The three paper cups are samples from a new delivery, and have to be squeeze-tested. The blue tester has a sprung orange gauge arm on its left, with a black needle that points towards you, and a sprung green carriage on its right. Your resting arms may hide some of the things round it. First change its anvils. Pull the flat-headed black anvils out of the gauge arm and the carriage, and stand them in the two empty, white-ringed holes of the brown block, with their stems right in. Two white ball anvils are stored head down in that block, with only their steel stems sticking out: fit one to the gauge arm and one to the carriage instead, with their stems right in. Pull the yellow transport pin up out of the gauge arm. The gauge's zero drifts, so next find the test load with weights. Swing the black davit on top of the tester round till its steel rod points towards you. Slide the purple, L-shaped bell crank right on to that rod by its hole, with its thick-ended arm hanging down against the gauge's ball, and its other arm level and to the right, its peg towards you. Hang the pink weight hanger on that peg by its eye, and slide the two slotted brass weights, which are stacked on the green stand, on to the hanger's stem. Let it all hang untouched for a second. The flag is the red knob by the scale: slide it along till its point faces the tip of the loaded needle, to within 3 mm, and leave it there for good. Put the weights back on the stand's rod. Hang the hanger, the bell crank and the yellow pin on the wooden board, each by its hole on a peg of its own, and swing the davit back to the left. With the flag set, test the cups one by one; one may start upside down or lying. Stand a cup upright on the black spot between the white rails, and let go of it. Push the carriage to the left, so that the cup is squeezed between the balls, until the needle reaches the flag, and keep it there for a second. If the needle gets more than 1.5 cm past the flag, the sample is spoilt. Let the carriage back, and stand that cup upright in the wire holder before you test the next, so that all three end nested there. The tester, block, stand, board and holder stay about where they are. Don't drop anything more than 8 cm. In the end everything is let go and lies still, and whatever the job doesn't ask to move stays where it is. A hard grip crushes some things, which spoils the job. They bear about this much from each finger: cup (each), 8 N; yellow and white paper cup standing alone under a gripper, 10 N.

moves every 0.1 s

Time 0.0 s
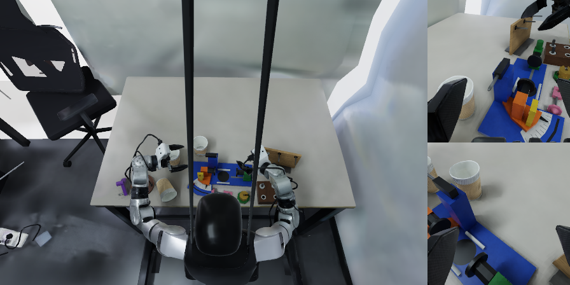C559 R527726371445545570580505560082e563724307 L471716368592523531532501405083e433719309

R512504498498499499500 L511506492502501505494
R525507497497499498500 L522512483505502510494
R534510496496499497500 L531515476507504513500
R535507494496498497500 L534515479508505515489
R538504492496498497500 L535516482509505515490
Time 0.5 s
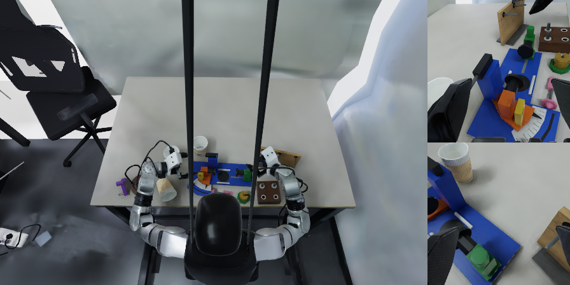C559 R539729368446552566579505561082e570720302 L480721360589534529526513404071e432722304

R534502492497498497500 L531516486507503514494
R534499491497498497500 L531518489507503514494
R536497489497497496500 L532519491507503515494
R535496489497498496500 L529518493506503514500
R521496494 L530519496507503515494
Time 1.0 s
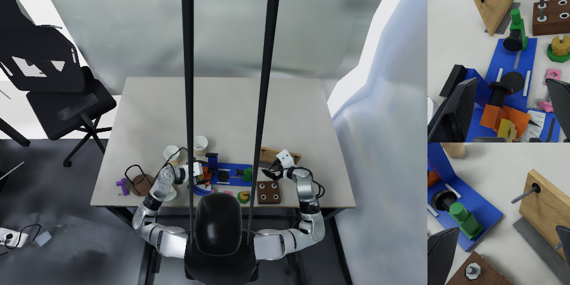C559 R553730363446559560577504564082e577714295 L494729355582548529517528406062e434723306

R509496498 L533521499508503516494
R504497500 L528518499507503514500
R504497500 L527520502506502515500
R504497500 L527519505506502515500
R504497500 L527519506506502514500
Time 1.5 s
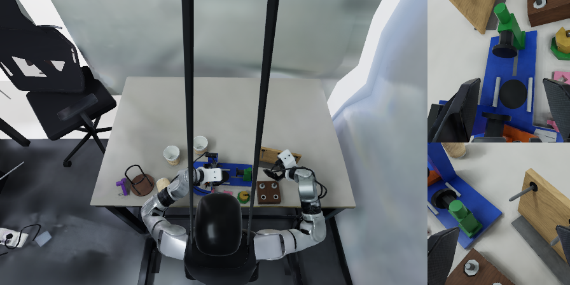C559 R554730363446559560576504564082e578713295 L508735355573561531504541409057e441722314

R503498500 L519518508505501512500
R502500500 L514515510504500510500
L511511511504500508500
L509508510503500506500
L507506508503500505500
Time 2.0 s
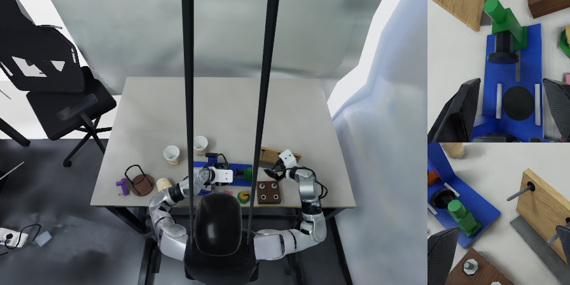C559 R554729363446558561577504564082e578713295 L514741357566568532496546411057e448721320

L507504507503500504500
L507503507503500504500
L506502507503499503500
L506502508503499503500
L504501506503499503500
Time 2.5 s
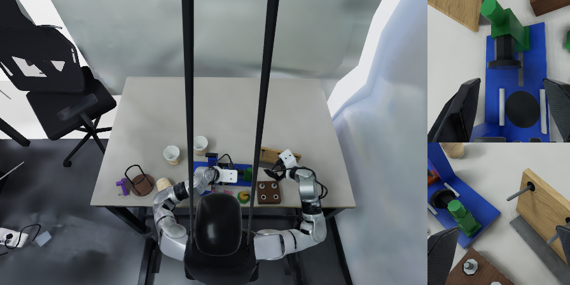C559 R554729363446558561577504564082e578713295 L517743359563570533493548412057e451720322

L502499505
L500498504
L501497504
L501497504
L501498503
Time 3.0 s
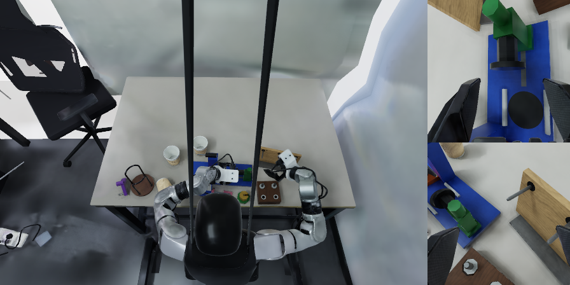C559 R554729363446559561577504564082e578713295 L517743360561571535493549413057e452720322

L500498502
hold
hold
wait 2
L506506503
L510512506
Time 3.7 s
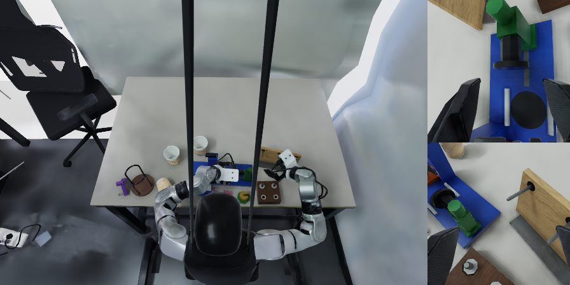C559 R554729363446559561577504564082e578713295 L518743361561570536494549413057e452720323

L511515508
L508511505500500500500
L505510505
L505508504
L506509503
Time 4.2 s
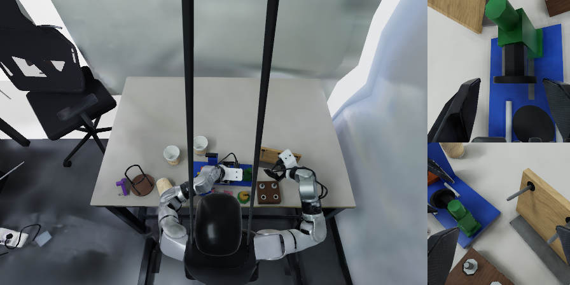C559 R554729363446559561577504564082e578713295 L522747363562570536495549413057e456721323

L505508502
L504506502
L504506501
L505506501
L503503500
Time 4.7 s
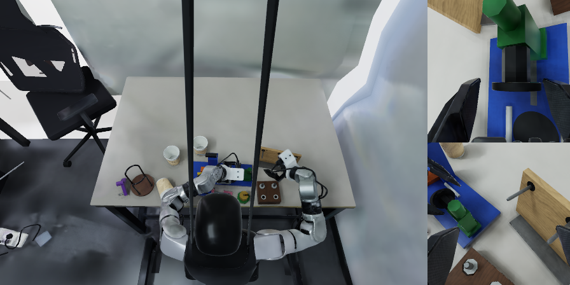C559 R554729363446559561577504564082e578713295 L523750365561570536495549413057e458722323

L500501499
L501499498500501500470
L501499498500501500470
L501500498500501500482
L501500498500501500489
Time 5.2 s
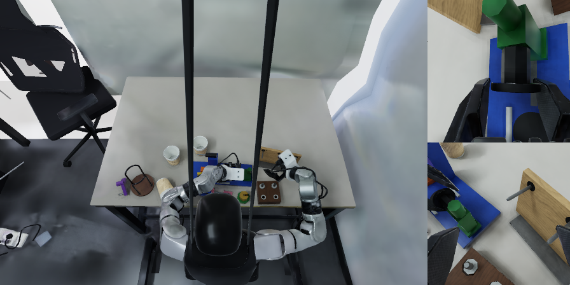C559 R554729363446559561577504564082e578713295 L523750365561570537495550413039e458722323

L501500498500501500489
L501500498500501500489
L501500498
L501500498
L502500498
L502500498
hold
L494500499
L487500500
L483500500
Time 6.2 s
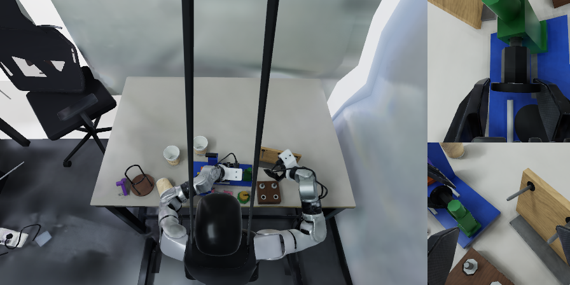C559 R554729363446559561577504564082e578713295 L521750365561570537494551414040e456722322

L482500501
L481500500
L481500501
L487499502
L494499502
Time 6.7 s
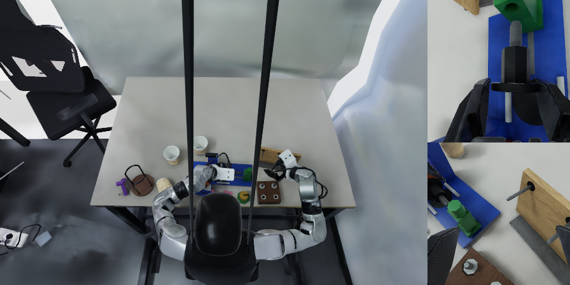C559 R554729363446559561577504564082e578713295 L514750365561571536493550414040e450721321

L499490497505504501490
L498483493510509504490
L499478490514514507490
L501477490516516507490
L502479491516516507490
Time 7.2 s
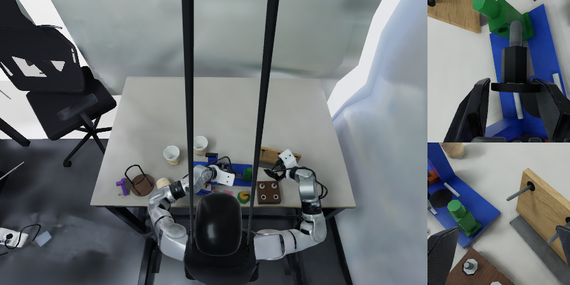C559 R554729363446559561577504564082e578713295 L515742360564569535474562425040e447717321

L502480492515516507490
L503482493515516507490
L503484494515517507490
L505486494515517506490
L506486495514517506490
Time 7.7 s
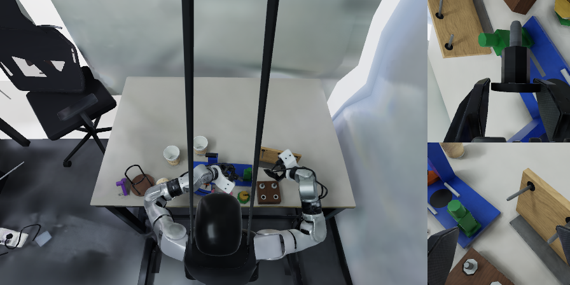C559 R554729363446559561577504564082e578713295 L517734355567567532450572451040e445712323

L509487496514517505490
L510489497513517506490
L515493498512517506490
L520495497512517505490
L528500497510515504490
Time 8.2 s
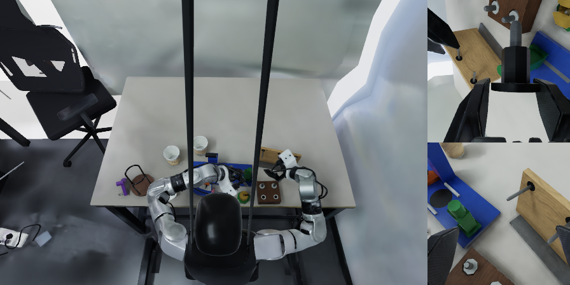C559 R554729363446559561577504564082e578713295 L525730350570567524435574484040e449708327

L533503496508512502490
L532503498506509501490
L530503494504505500490
L530501491503501499490
L533500488502499498490
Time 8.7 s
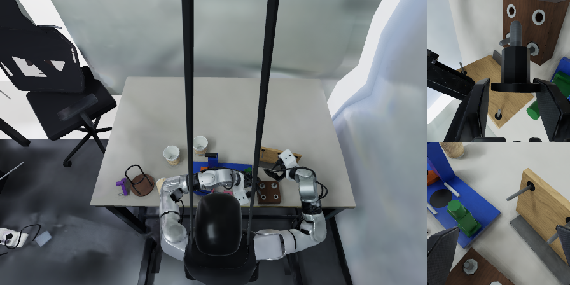C559 R554729363446559561577504564082e578713295 L540732343573567517432574500040e461708330

L522498494
L517494490506501499490
L516490485510503499490
L518488481510505499490
L514490486512507500490
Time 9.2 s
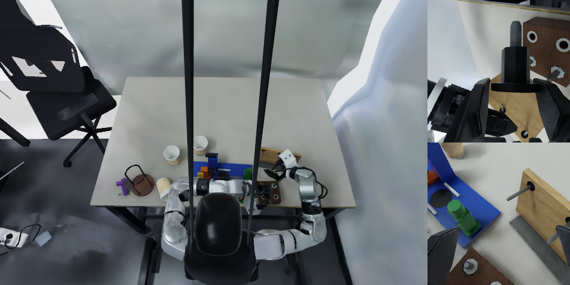C559 R554729363446559561577504564082e578713295 L549729333574564518433573513040e469707330

L511492492515509501490
L510494496518511502490
L511496498519512503490
L511499501518512503490
L510501506518511504490
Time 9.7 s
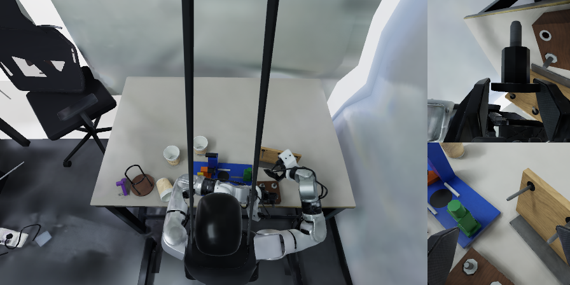C559 R554729363446559561577504564082e578713295 L553728328575563519436562545040e473702331

L510502509518511504490
L510503510518511504490
L510505512518512504490
L510505513518511504490
L511506514518511505490
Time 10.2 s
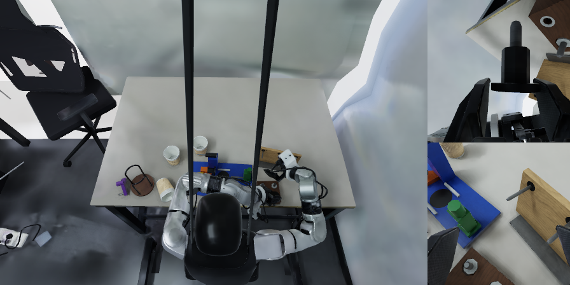C559 R554729363446559561577504564082e578713295 L557730329575562521446541573040e478697330

L511507514518510505490
L511508517519510505490
L511509519519510505490
L510510520519509505490
L509509520516507504490
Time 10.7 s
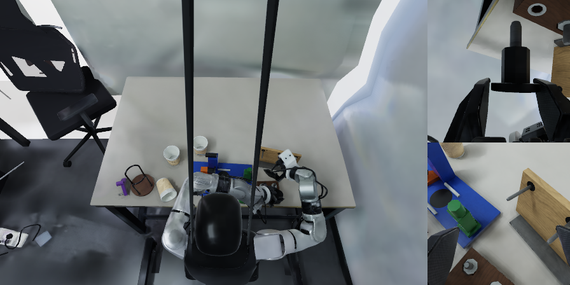C559 R554729363446559561577504564082e578713295 L562736332574563523460514590040e484693328

L507507518513505502490
L505505516509502501490
L503505513506500500490
L503504511505499499490
L503504511504499499490
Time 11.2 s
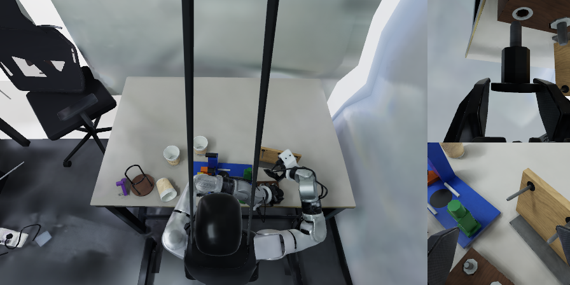C559 R554729363446559561577504564082e578713295 L563740335574563526466502594040e487694327

L503505511503499499490
L503504511502499499490
L502501510
L501499509501498497490
L501498508500498497490
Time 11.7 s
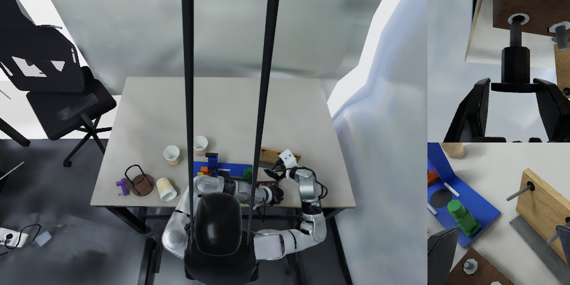C559 R554729363446559561577504564082e578713295 L564742336574562526467499594040e488695327

L501497507500498497490
L501497507500498498490
L501497507500498498490
L500498506
L500498504
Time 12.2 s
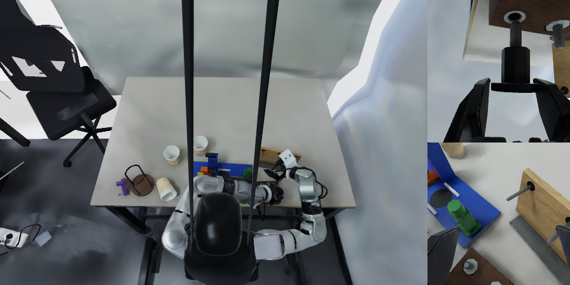C559 R554729363446559561577504564082e578713295 L564742337574561527466500594040e488695327

L500498503
L501498501
hold
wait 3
L501502499
L503504498
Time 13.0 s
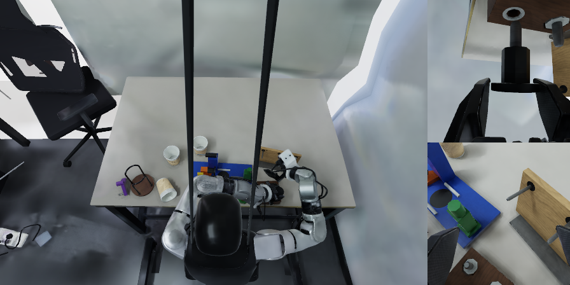C559 R554729363446559561577504564082e578713295 L564741337575561527466500594040e488695327

L502504499
L501503500
L499504500
L500506500
L500507500
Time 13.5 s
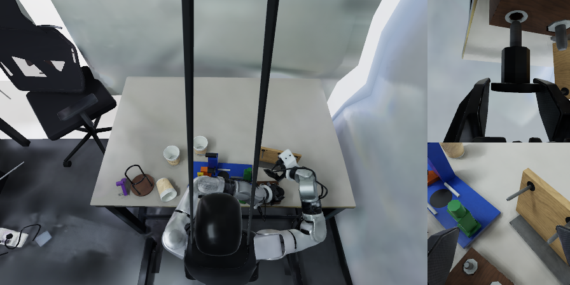C559 R554729363446559561577504564082e578713295 L565742337575561527466500594040e489696326

L500507500
L499508500
L499510499
L500509500
L500509500
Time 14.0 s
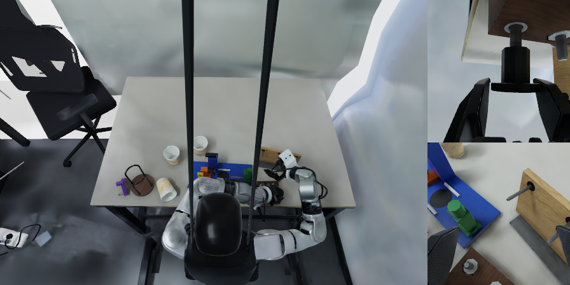C559 R554729363446559561577504564082e578713295 L565745337575560528465500594040e489698326

L499510499
L499510499
L499511499
L499511499
L499511499
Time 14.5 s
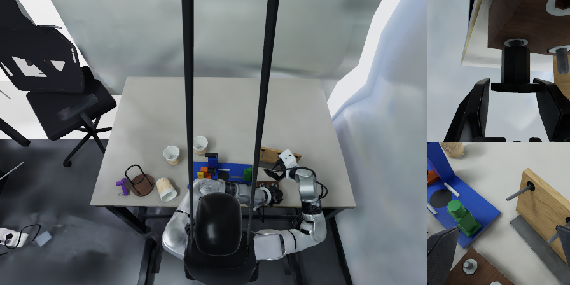C559 R554729363446559561577504564082e578713295 L565749337575560528465500594040e489700326

L500507499
L500505499
L500503499
L499502499
L499502499
L499502499
L499502499
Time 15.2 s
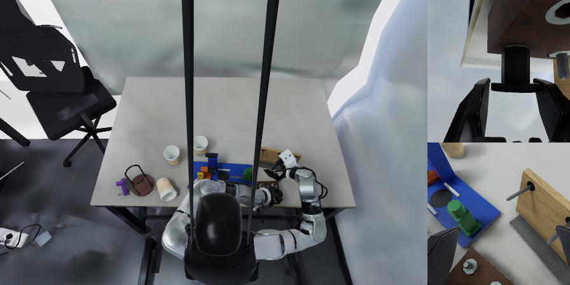C559 R554729363446559561577504564082e578713295 L565749337575560528465500594040e490701325

L499502499
L499502499500500501514
L499502500500500501513
L500501500500500501509
hold
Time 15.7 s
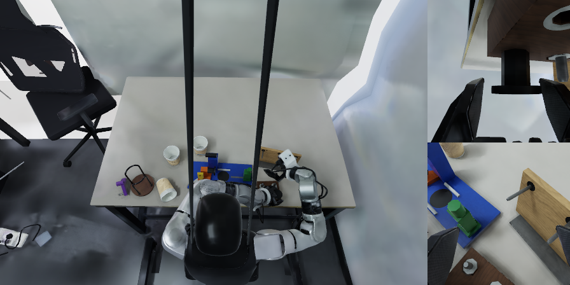C559 R554729363446559561577504564082e578713295 L565750337574561527466500594051e489701325

hold
hold
L494493498
L488487495
L484483492
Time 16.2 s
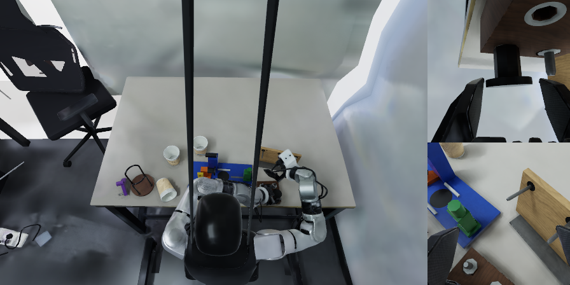C559 R554729363446559561577504564082e578713295 L562748338574561529464498593051e487699327

L485482488499501499500
L480478495502499506500
L475474501506497513500
L472477504508496518500
L470483505507495519500
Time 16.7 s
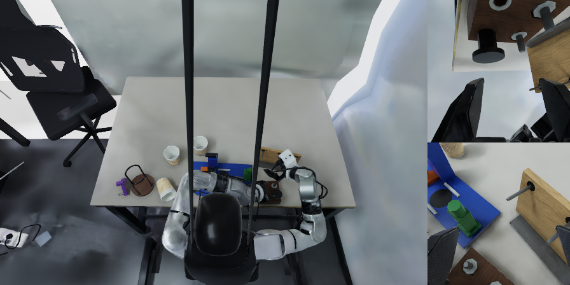C559 R554729363446559561577504564082e578713295 L552738339563568538462485591051e482688329

L469487507507495520500
L468489508507495520500
L468491510508494520500
L468493510508494520500
L467495511508494520500
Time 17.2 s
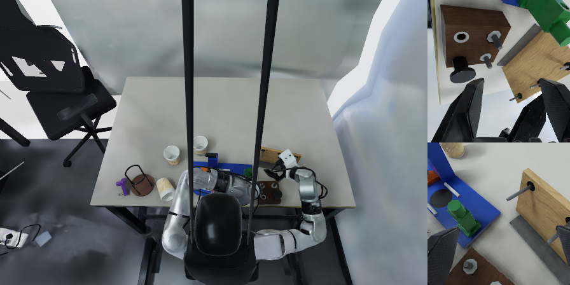C559 R554729363446559561577504564082e578713295 L539734343539577551464461585051e483678326

L466497513509493521500
L466499513509493521500
L466500513509493521500
L466502514509493520500
L466503514509493520500
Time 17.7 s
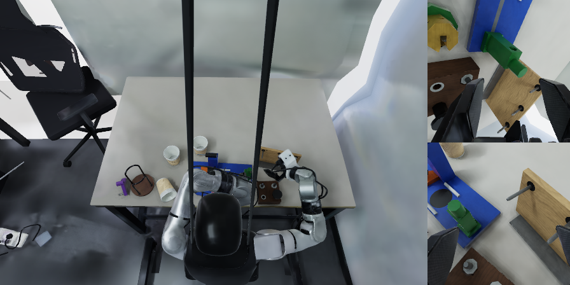C559 R554729363446559561577504564082e578713295 L526734348512576564473440575051e486674323

L465505515510493520500
L465506515510493520500
L465508515510493521500
L465509515511493521500
L465511514510493520500
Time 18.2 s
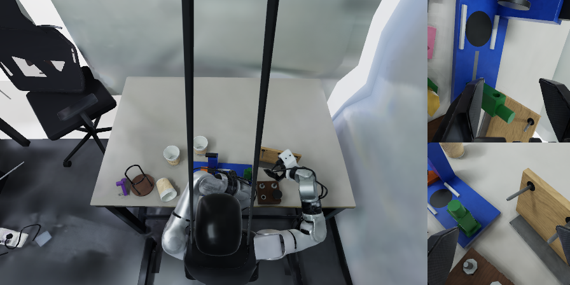C559 R554729363446559561577504564082e578713295 L513737353487564575488423563051e490677322

L468512513509493518500
L474509512508494514500
L478508511507495511500
L481507509506495509500e509507496
L485507508505496507500e510506495
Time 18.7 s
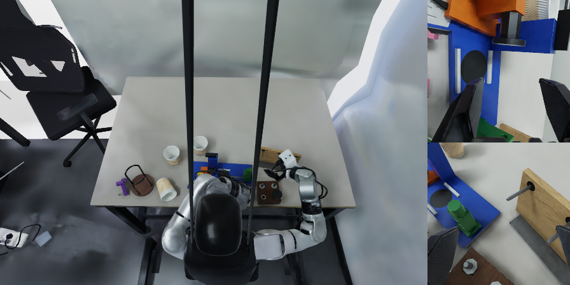C559 R554729363446559561577504564082e578713295 L505742356472554580499417556051e494683322

L487505507504496506500
L487503508504496505500
L488504506503497505500
L488504507503497505500
L488504507504497505500
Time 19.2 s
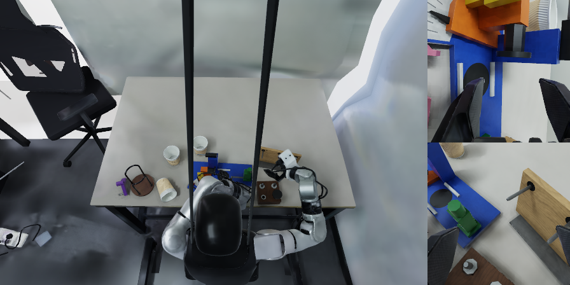C559 R554729363446559561577504564082e578713295 L502745358467549580503415553051e496685321

L490501506504498504500
L492499505503499503500
L494498504
L494498504
L494498504
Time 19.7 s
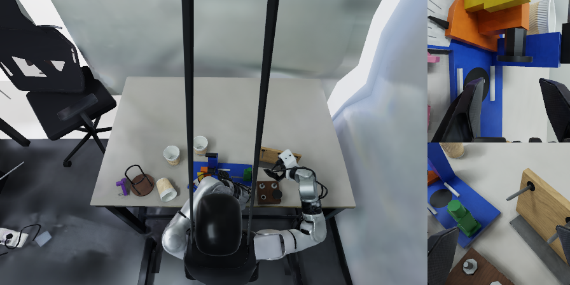C559 R554729363446559561577504564082e578713295 L501746358466547581504414552051e496686321

L494498504
L496499503
L498500501
hold
hold
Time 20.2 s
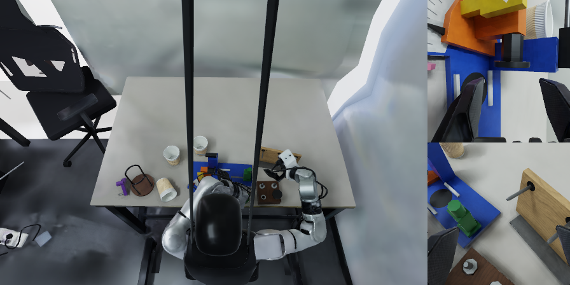C559 R554729363446559561577504564082e578713295 L499745359465546581505414551051e496687321

hold
L496503508
L493506514
L492506517
L495502514501501499500
L496502511
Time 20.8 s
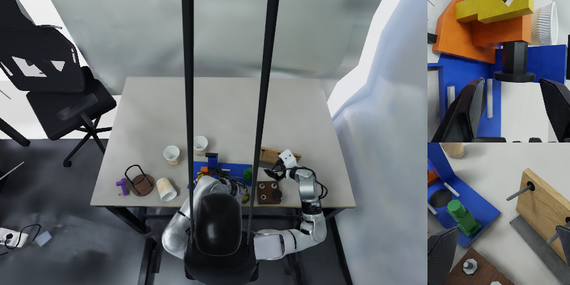C559 R554729363446559561577504564082e578713295 L497748363464547581504414552051e494689323

L496503510
L497504510
L497502510e492508506
L498501508e492508506
L499500507
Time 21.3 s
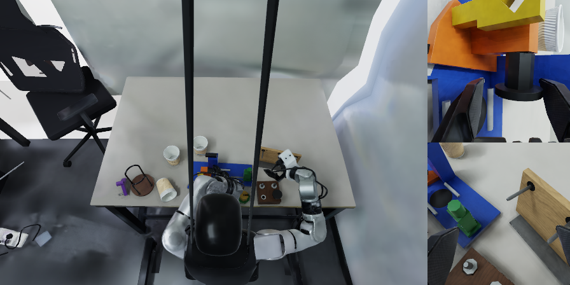C559 R554729363446559561577504564082e578713295 L495750366464548580503415552051e492691325

L502499507
L501499505
L502498502
L501498501501501500477
L501498501501501500477
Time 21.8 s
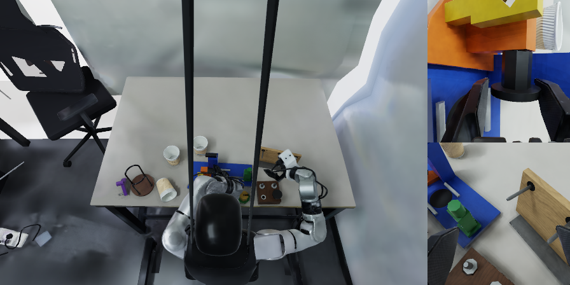C559 R554729363446559561577504564082e578713295 L495750367465547581504414551041e491692325

L501499500501501500486
L501499500500500500489
L501499501500500500489
L501499501500500500489
L501499501
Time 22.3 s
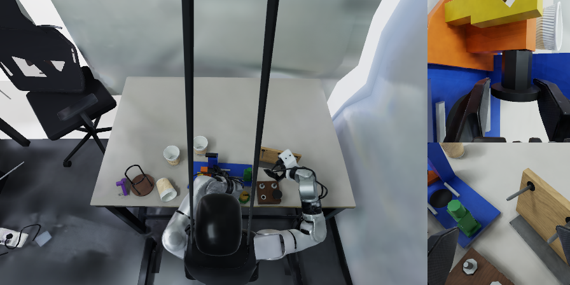C559 R554729363446559561577504564082e578713295 L495750367465547581504414551040e492692325

hold
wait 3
L508499500
L514499500
L518499500
L516499500
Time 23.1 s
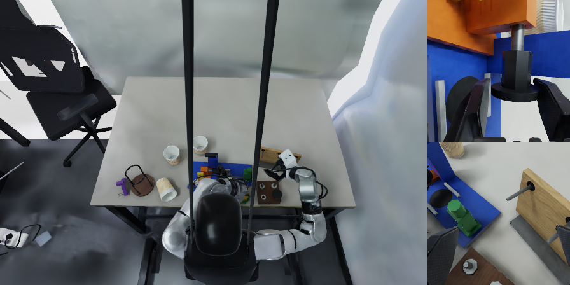C559 R554729363446559561577504564082e578713295 L501750367466547582504414551040e495694322

L516500501
L515502500
L509501501
L502499502
L505488497499500493490
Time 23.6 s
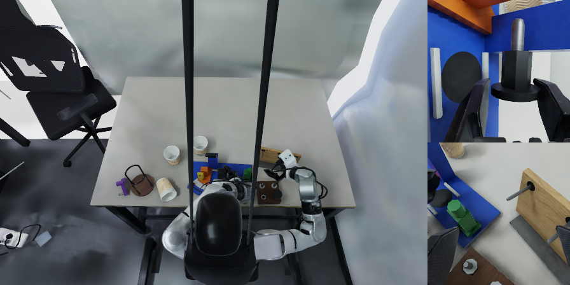C559 R554729363446559561577504564082e578713295 L506749367466547582503414551040e499695319

L513478491497501485490
L520477484495502479490e481464512
L524485479493503478490e480473510
L525487479493504477490
L527485481494504477490
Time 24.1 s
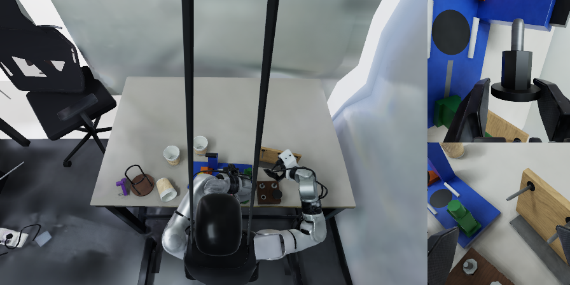C559 R554729363446559561577504564082e578713295 L514738363484558580480419555040e492683323

L526488481494504477490
L527489481494504477490
L526490482494503476490
L527490482495503476490
L527491483495503476490
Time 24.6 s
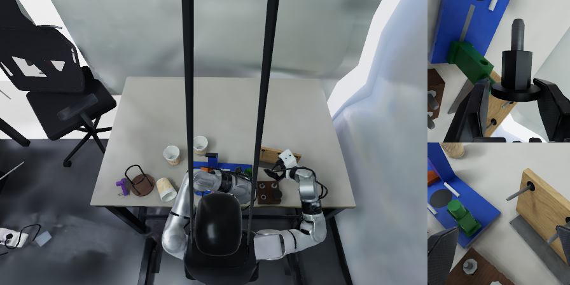C559 R554729363446559561577504564082e578713295 L524734356507566575458434562040e485679325

L527493483495504476490
L527495483495504476490
L528496483495504475490
L528497483495504475490
L528497483495504475490
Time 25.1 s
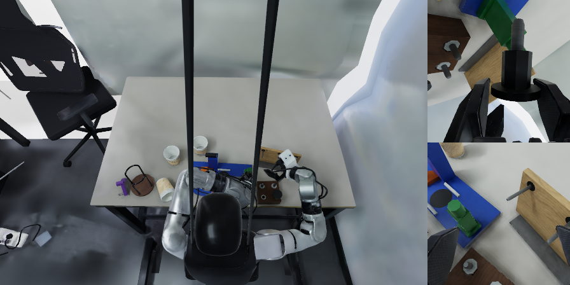C559 R554729363446559561577504564082e578713295 L534733350532564569443455568040e480682328

L528498483495504475490
L528499484495504475490
L527500484496504474490
L527500484496504474490
L526503484496504476490
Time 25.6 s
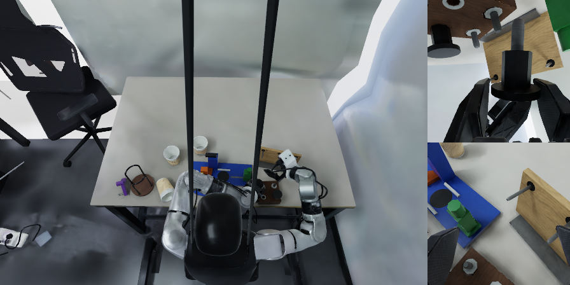C559 R554729363446559561577504564082e578713295 L544735344555555564434481573040e479692330

L523504486497503480490
L519503488498503483490
L513500492498502488490
L509501495498501491490
L507503495498501493490
